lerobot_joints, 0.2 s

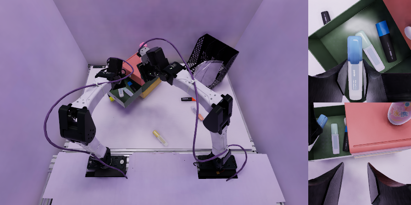R joints 43 117 119 -35 1 1, 414 86 271, 62 57 -53, 67 -74 0, 42. L joints -13 95 80 -37 -17 -23, 415 250 174, 63 17 -76, 28 -96 1, 25. Camera -127 20 854, 52 2 -85, 0 -100 -2
{"right_j1.pos": 43.0, "right_j2.pos": 116.9, "right_j3.pos": 119.4, "right_j4.pos": -34.8, "right_j5.pos": 0.7, "right_j6.pos": 0.9, "right_grip.pos": 51, "left_j1.pos": -12.7, "left_j2.pos": 95.1, "left_j3.pos": 80.0, "left_j4.pos": -37.3, "left_j5.pos": -17.2, "left_j6.pos": -23.0, "left_grip.pos": 30}

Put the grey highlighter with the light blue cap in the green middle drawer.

{"right_j1.pos": 43.0, "right_j2.pos": 116.9, "right_j3.pos": 119.4, "right_j4.pos": -34.8, "right_j5.pos": 0.7, "right_j6.pos": 0.9, "right_grip.pos": 52, "left_j1.pos": -11.9, "left_j2.pos": 98.3, "left_j3.pos": 74.0, "left_j4.pos": -28.2, "left_j5.pos": -18.3, "left_j6.pos": -23.6, "left_grip.pos": 0}
